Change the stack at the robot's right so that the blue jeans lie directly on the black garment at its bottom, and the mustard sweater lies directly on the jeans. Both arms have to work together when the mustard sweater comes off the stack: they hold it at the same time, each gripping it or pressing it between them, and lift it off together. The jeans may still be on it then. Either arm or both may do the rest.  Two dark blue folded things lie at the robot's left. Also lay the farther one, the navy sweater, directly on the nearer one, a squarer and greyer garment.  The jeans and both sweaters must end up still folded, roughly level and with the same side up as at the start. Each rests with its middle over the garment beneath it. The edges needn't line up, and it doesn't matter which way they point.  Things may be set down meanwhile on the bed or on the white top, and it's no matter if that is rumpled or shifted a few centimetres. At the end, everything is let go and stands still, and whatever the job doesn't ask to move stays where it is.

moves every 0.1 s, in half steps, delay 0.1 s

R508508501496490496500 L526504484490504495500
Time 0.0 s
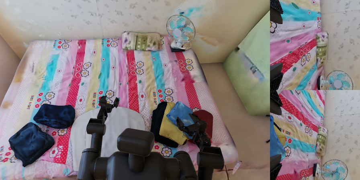C555 R588744374471527592596502529082e592759245 L458774431520523595598498480083e438773288

R516516501493480491500 L553508469481510488500
R526520504493480489500 L559502467481510486500e489498509
R526520504493480489500e562458500 L557502467481510486500e483496514
R524522502491478489500e564456504 L562506464479512488500
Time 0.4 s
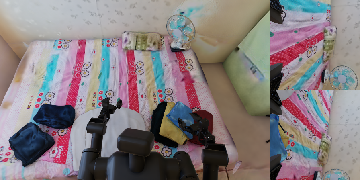C555 R590747374461533586591497542082e601755246 L467776426527533591596488476083e439773289

R524522502491480491500 L559502467481512488500
R524520502493480491500 L557500469481510486500
R522522502493478489500 L555502467479510486500e508498523
R522522504493480489500 L555500469481510486500e500496522
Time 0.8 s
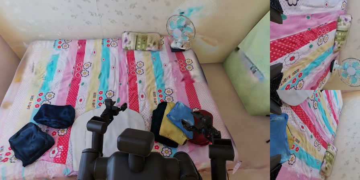C555 R594750375450540577582493557082e613747248 L479778418537544582592475471083e442773293

R522522504491480491500 L551504469481510488500
R524522502491478491500 L557506465479510488500
R524520502493480491500 L555502469481510488500
R522522502493480489500 L555502471481510486500e526496523
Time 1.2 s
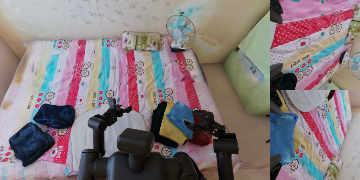C555 R598754375441549564570491571082e622739254 L492779410549552570587461469083e447772298

R522522504491476489500 L557504467479510486500e502494522
R522520504491478491500 L553506467481510486500
R524518504493480491500 L553506467479510486500
R522520504493478489500 L559508465477510486500
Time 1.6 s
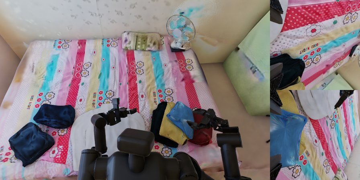C555 R602758375436556552558491581082e628733259 L502780403557556560581450470083e450771302

R522520504493480489500 L557506467481512486500
R522520504493480489500 L559506465481512486500e493496513
R524520504493478489500 L562506464477510486500e495496514
R524518504493480491500 L557508465479510488500
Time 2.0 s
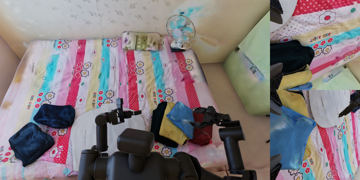C555 R606762376433564537541491591082e633725268 L516782395568558545572436474083e450770305

R524520504493480491500 L560508463479512488500
R524520504493478489500 L564506462479512486500e491496513
R522518504493480489500 L559506465481510488500e481496512
R522518502491480491500 L556510463479512490500
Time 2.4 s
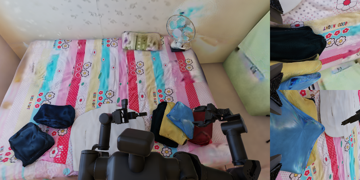C555 R610765377433570525527492596082e637716277 L526783389575557533565427478083e450770307

R524520502491476489500 L562508460477512488500
R526522502491480489500 L557506465479510486500
R532526497491482487500 L560506463479510486500e482494516
R535540489488478483500 L559506465479510488500e474492520
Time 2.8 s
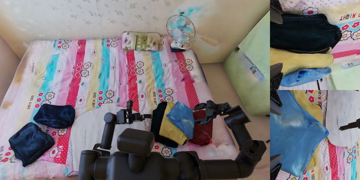C555 R613766379434574511511494599082e638696291 L538784382582554518556419486083e451769309

R525534492489480489500 L552514463483512492500
R514516499495488493500 L532506477489508493500
R508510499 L526502482491506493500e485492515
R504504498 L528502483491506493500e478490518
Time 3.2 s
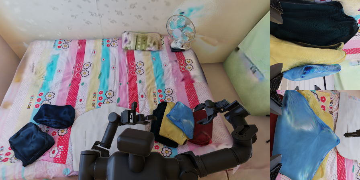C555 R617771377438579500499500600082e634689304 L547786376587549508550414492083e449768312

R500500502 L526508480492506497500
R500498502 L522504484492504497500
L519502488492504495500e482490516
L515502491494502497500e472488519
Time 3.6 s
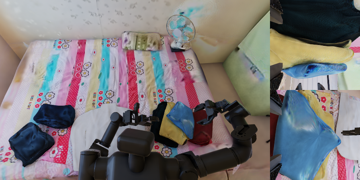C555 R617771377439579499499500600082e634689304 L552786373589546502546411496083e447766314

L509508493498502502500
L513502489498504498500
L513500491496504498500e484490517
L511502491496502498500e478486520
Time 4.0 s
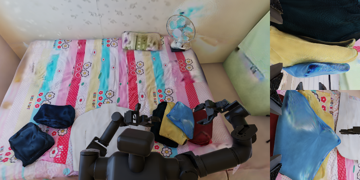C555 R617771377439579500499500600082e634689304 L554786372589545499545411498083e444765317

L505504494
L503504494
hold
hold
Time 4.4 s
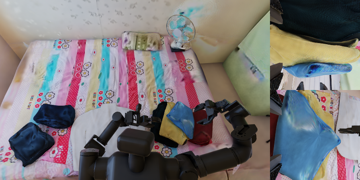C555 R617771377439579500499500600082e634689304 L555787371590544498544410498083e442764318

hold
R502502496 L520514498500502500500
R505504494500502500500 L539530496
R505504494 L549534491
R500504496 L547530492498502500500e516486524
L543518494e507482529
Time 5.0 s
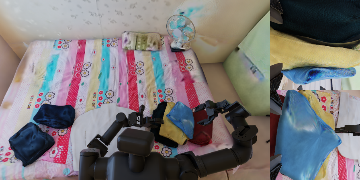C555 R618771377439579500500500600082e635689303 L564792370590543497543410499083e447763320

L535514495
L537506495
L538504498
L520502498500500500472e500486520
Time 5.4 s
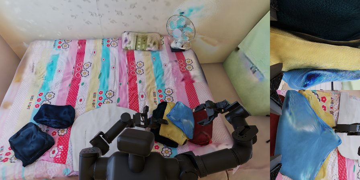C555 R618771377439579500500500600082e635689303 L570794370590544497544410499083e449761324

L504500498500500500472e484486521
L494502499502502502460
L498496498502502500460
L498498498500502500460
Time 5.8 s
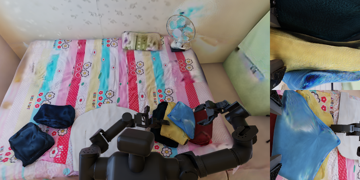C555 R618771377439579500500500600082e635689303 L571795370590544497544410498063e448759326

L498498498500500500460
L481498492500500500460e467492507
L461498486e448494501
R492522501500500504500 L453500486
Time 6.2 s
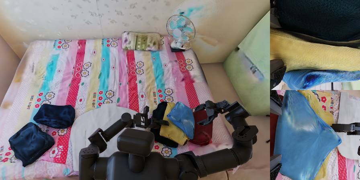C555 R618771377439579500500500600082e635689303 L569794369590544497544410498063e445759326

R484542500499500508500 L455498486
R490534497 L473500489
R492530497498500504500 L475500492
R488528503501500506500 L473498491
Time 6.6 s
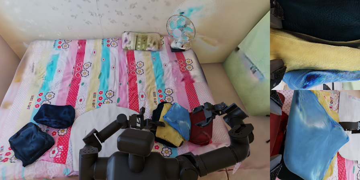C555 R615777377435576500500500600082e634692306 L561794366589545497545410498063e437759324

R490534499 L471498491
R496522500500502502500 L482498494
R494514501500500504500 L486500495
R494514501 L486500495
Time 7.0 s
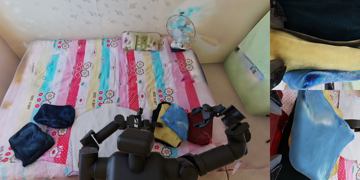C555 R613782377433574500501500600082e633694309 L557794365589545497545411498063e433759323

R496518500 L484498497e482494500
R496514502500500502500 L486498497e484494500
R496512502 L488500497
R496512500500500502500 L490500497
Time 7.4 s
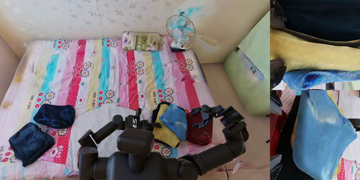C555 R612785377432573500500500600082e632696311 L554794364589545497545411498063e430758322

R496510502 L488498495
R498510502500500502500 L490498495
R498504504 L494500499
hold
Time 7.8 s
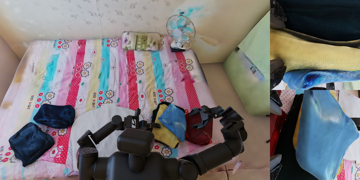C555 R611787377431572500500500600082e631699313 L553794364589545497545411498063e428758322

hold
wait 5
R482524502501500510500
R463548505500500518500
R466560495497498516500
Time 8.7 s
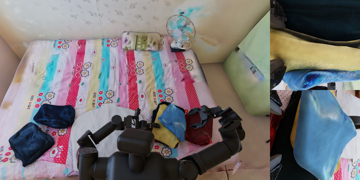C555 R608789378427568501501499600082e630702315 L552794364589545497545410498063e428758322

R464554497499498512500
R460552498499500508500
R456544498
R458536496
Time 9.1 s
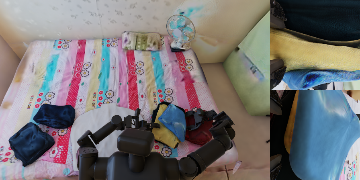C555 R600800378422562500500500600082e626712320 L552794364589545497544410498063e428758322

R461524492
R465516489
R471504491
R473500491
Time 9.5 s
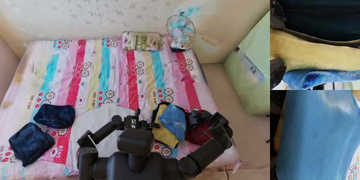C555 R593804377422562500500500600082e625712321 L552794364589545497544410498063e428758322

R485476493 L500476500
R490452495 L502452498
R481436506 L492440501
R467436509 L478440504
